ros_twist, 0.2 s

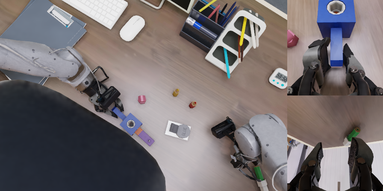R 313 -347 93, -20 -30 -93, 88 -47 -4, 45. L 234 92 25, -14 -87 -48, -99 17 0, 19. Camera 194 -44 967, 15 9 -98, 54 -84 0

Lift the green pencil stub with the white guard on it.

right_twist: {linear: {x: 0.044, y: -0.132, z: -0.009}, angular: {x: -0.14, y: 0.03, z: -0.43}}
right_gripper: {position: 0.046}
left_twist: {linear: {x: 0.000, y: 0.000, z: 0.000}, angular: {x: 0.00, y: 0.00, z: 0.00}}
left_gripper: {position: 0.000}
